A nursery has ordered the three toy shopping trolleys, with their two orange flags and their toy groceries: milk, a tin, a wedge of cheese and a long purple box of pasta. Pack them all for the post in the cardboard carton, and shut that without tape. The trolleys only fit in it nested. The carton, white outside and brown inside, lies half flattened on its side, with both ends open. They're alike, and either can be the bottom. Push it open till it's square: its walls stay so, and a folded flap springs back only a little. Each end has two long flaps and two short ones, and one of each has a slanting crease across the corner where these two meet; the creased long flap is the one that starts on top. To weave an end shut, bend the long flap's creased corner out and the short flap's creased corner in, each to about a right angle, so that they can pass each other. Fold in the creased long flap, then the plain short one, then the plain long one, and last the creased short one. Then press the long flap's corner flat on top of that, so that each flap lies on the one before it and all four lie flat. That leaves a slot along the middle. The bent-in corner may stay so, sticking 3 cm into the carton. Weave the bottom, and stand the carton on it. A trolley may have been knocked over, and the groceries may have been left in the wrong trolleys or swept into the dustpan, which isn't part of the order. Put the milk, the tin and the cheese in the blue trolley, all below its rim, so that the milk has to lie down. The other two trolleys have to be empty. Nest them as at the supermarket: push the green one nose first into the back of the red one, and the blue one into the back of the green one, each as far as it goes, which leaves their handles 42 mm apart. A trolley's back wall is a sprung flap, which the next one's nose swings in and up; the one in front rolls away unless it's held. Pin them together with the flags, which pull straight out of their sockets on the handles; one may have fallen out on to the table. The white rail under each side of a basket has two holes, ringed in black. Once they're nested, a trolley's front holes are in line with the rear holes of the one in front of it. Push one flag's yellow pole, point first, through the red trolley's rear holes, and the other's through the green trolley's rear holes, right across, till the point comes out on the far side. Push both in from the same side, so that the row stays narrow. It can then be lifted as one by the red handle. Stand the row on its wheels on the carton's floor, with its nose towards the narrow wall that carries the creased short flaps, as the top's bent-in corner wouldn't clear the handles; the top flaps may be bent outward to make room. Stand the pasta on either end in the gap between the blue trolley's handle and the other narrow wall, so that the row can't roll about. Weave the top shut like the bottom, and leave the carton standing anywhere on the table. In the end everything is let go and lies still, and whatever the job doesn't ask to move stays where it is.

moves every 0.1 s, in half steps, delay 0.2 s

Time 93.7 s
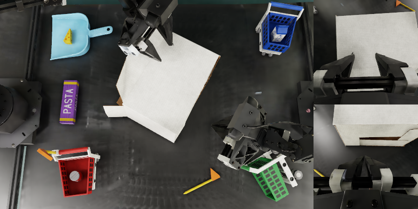C575 R529674284436570533547501588000 L497659332556575464448498415043

R505504498 L462502573486494475493
L466500564487494478500
L467510560490492477494
L470520553492494477494
L476520538493494484500
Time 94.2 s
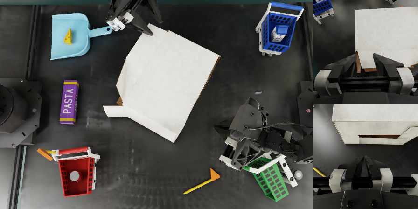C575 R530675284437570533546500589000 L491659348570561462451502413034

L484528519495496491500
L488536502495500496500
L492540493
L491536494
L493528495
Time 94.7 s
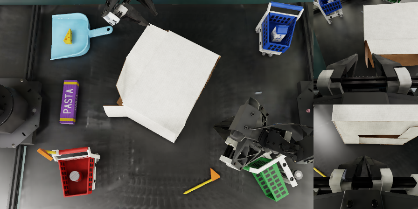C575 R530675284437570533546500589000 L489665354575555463453505412031

L492524493
L492522493
L491522494
L491522494
L491518494
